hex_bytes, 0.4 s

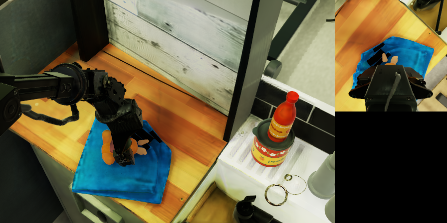R -65 586 363, 23 97 1, 10 -2 -99, 47. Camera 620, 0 81 59, 100 0 0

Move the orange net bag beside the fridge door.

8708234767E871981E008
